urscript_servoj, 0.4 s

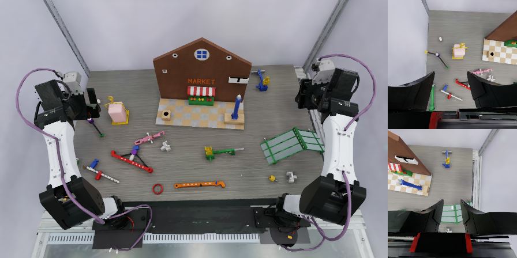R joints -19 76 76 -37 -18 -14, 369 -383 260, 82 5 -58, 6 -100 1, 45. L joints 23 76 74 -38 17 13, 352 412 241, 78 2 -62, 4 -100 2, 86. Camera -162 7 966, 50 1 -87, -1 -100 -2
servoj([-0.3371, 1.3235, 1.3259, -0.6377, -0.3191, -0.2411]) # right
rq_move(121) # right
servoj([0.4013, 1.3321, 1.2952, -0.6675, 0.3052, 0.2264]) # left
rq_move(0) # left

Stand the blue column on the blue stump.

servoj([-0.0940, 1.3180, 1.3406, -0.6620, -0.2223, -0.1714]) # right
rq_move(138) # right
servoj([0.4073, 1.3312, 1.3180, -0.6359, 0.3512, 0.2422]) # left
